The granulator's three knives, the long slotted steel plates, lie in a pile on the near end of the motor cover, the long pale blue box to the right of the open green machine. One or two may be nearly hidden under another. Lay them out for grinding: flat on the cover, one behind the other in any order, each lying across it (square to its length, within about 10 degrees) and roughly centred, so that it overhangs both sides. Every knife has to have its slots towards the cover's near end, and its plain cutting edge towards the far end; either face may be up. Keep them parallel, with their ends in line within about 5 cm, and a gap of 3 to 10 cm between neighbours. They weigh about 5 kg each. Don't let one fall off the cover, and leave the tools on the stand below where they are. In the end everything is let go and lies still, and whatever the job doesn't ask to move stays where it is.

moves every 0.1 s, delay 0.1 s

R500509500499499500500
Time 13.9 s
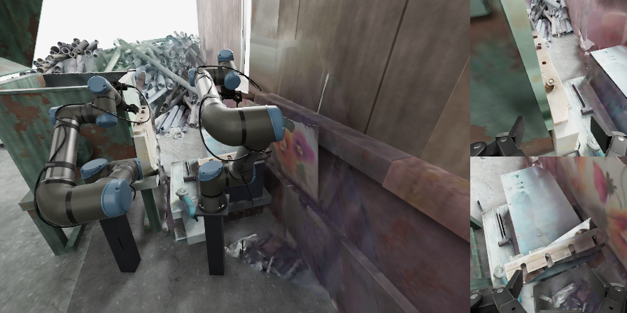C528 R493583554504588547600499493087 L355584532488558580599510507087

R500519501498499500500
R500536501495497500500
R499546502493496499500
R499559502489493499500
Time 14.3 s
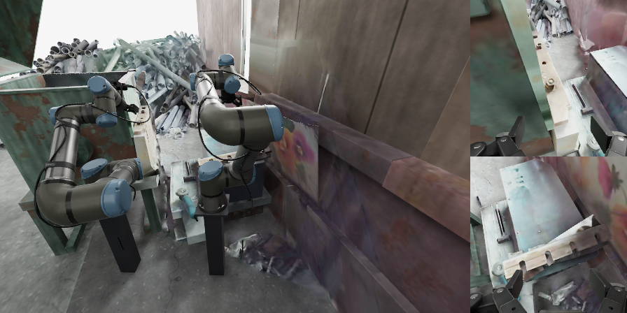C528 R493594554503590543600498497087 L355584532488558580599510507087

R499565503488492499500
R500570502486491498500
R500570502486491497500
R500569502485490497500
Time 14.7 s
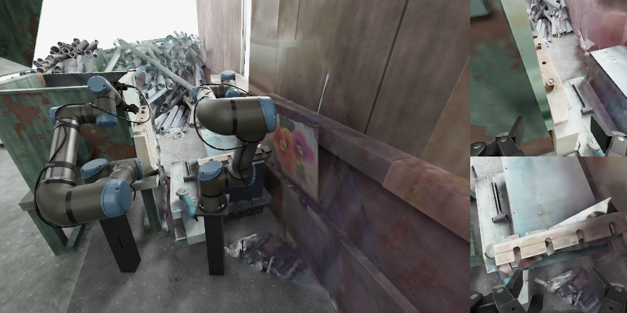C528 R493618555502596528600496508087 L355584532488558580599510507087

R500569502485490497500
R499569502485491496500
R499569502486491496500
R500563502489492496500
